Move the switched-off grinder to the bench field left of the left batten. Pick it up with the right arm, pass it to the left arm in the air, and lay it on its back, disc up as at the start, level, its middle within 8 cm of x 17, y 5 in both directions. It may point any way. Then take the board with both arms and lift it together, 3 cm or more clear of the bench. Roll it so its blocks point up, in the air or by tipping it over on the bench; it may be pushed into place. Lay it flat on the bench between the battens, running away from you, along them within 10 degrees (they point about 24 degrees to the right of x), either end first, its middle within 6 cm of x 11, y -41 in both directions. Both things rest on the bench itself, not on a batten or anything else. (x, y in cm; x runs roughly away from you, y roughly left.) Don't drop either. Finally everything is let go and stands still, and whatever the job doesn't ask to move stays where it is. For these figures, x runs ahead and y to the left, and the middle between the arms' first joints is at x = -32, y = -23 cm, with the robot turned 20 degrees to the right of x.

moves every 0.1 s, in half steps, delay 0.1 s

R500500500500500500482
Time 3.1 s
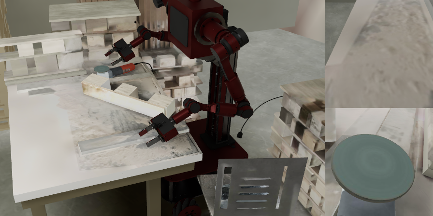C533 R413786844417541462449473582092e532778921 L477796641416538462460504592092e609789699

R497496501501500503482
R497494501501500503494 L502502504
hold
hold
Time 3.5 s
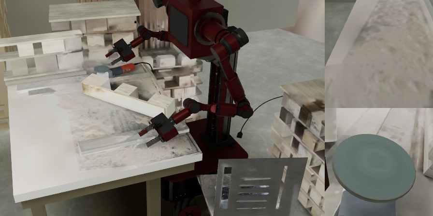C533 R413786843417541462449473582075e532778921 L477796641416538462460504592092e609789699

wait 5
R497502505499502497500e502504492
R494506518500506493500e509510473
R493512531501510487500e519516448
R499520541500510479500e526520425
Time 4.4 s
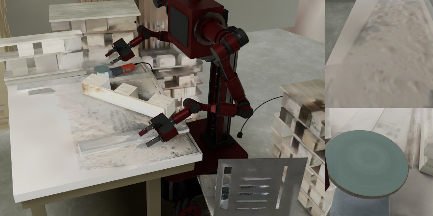C533 R412787847417544465451474583074e534779917 L477796641416538462460504592092e609789699

R511526544496508475500e532520410
R527528541493506473500e535516400
R541530533490500473500e535510393
R554526522488496477500e534504395
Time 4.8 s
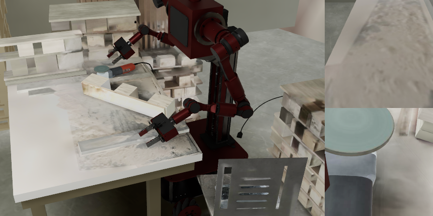C533 R416792856425558467450484585074e540783898 L477796641416538462460504592092e609789699

R560520512486492480500e529498403
R557514506486492485500e522496420
R546508501489494491500e518494438
R529504498493496496500e511496462
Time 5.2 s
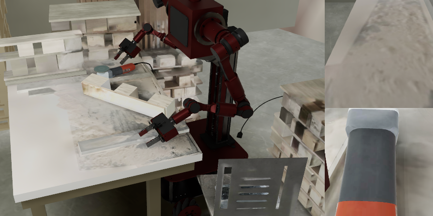C533 R426796858435563459445497583074e545783881 L477796641416538462460504592092e609789699

R511500497e501498487
hold
hold
hold
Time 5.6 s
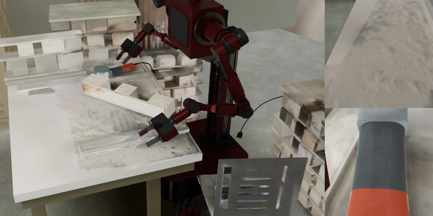C533 R430796858436563456443500582074e547782876 L477796641416538462460504592092e610789698

hold
R498510499 L501496498501502498500
R498518499 L505492496502506497500
R499520497 L509484493503510495500
R498518496 L511478493504512493500
R499512497 L509484493503510495500
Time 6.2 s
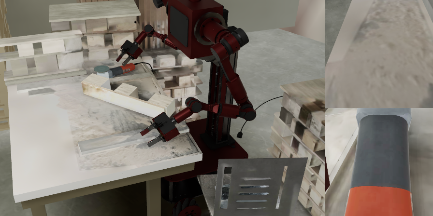C533 R430799857437563456443500582074e548781875 L479796641416542466463503593092e612788692

R499512497500502500500 L509484493503510495493
R498516499 L511480493504512493493
R498514499 L510478492503512495500
R499514497 L510480492504512493500
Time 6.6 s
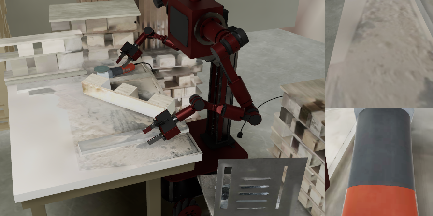C533 R429802857436563456444500583074e549781873 L481791639415547475473501596087e616784673

R498516496500502500500 L512478491505514491500
R498516499 L510478492504512493500
R498514499 L510478492503512495494
R499516497 L512478491504514493494
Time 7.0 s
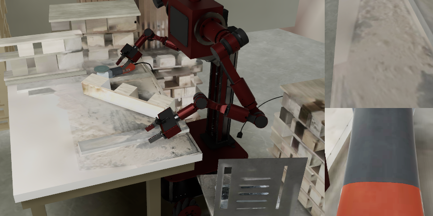C533 R429805857436563457444500583074e550780872 L483787638416552485481499598085e619776656

R499514497 L511480493504512493500
R499514497500502500500 L510480492504512493500
R497516498 L512478491504512493500e515424416
R498516496 L510478492503512495500
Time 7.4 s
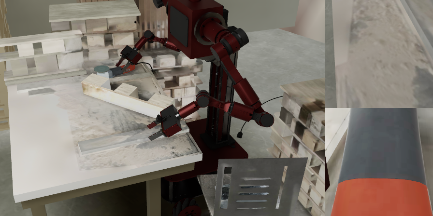C533 R428808856435563457445500583074e551780871 L485782636417556494490496599082e621764640

R498514499 L511480493502512492494
R498514499500502500500 L514478492505514491494
R499514497 L511480493504512493500
R499514497 L511482493504512493500
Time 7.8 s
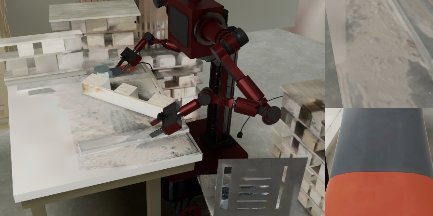C533 R428811856435563458446500584074e551779869 L487777635419559503498493600077e624749626

R498516499 L512478491504514493500
R498512499500502500500 L509484493503510495500
R498506499 L506492497502506497500
L506492497502504497500
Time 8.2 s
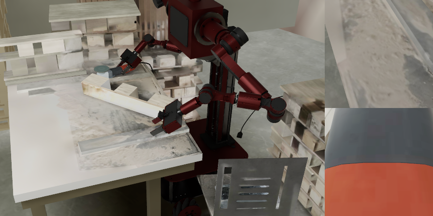C533 R428814855435563458446500584074e551779868 L490773633423563511507491599077e624734617

R501500498500500500460 L504494498
R500500500500500500460
R500500500500500500460
R500500500500500500460
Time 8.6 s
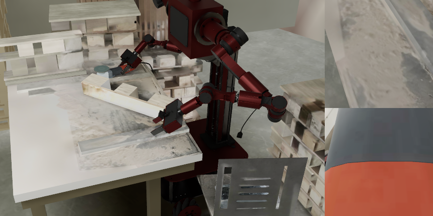C533 R428814855435563458446500584059e552779868 L490772632424563513508490599077e625732617

R500500500500500500460
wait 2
R500496500
R500494500
R500492500
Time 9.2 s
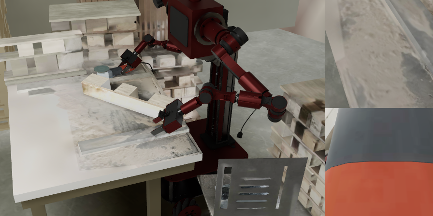C533 R428814855435563458446501584059e552779868 L490772632424563513508490599077e625732617

R500490500
R500488500
R498484499
R498480499
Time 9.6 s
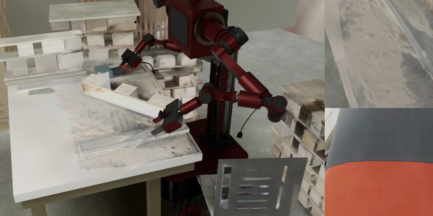C533 R429814855436565459446501584059e552779868 L490772632424563513508490599077e625732617

R498476499
R500474500
R498472499
R498468499
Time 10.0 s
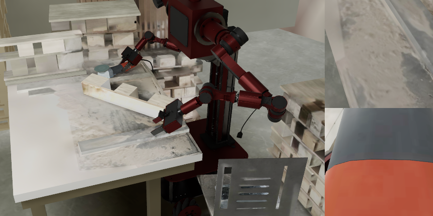C533 R429810856436565459447501585059e551779869 L490772632424563513508490599077e625732617

R500468500
R498480499
R499480497
R502472497
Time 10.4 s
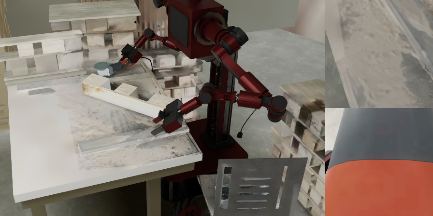C533 R430805856436565459447501585059e550780869 L490772632424563513508490599077e625732617

R502476497 Le499490495
R502478497 Le499490495
R504474498
R504476498
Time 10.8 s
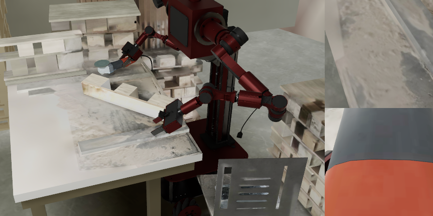C533 R430801856436565459447501585059e549780870 L490772633424563513508490599077e625731616

R504480498
R502478497
R502478497
R502482497
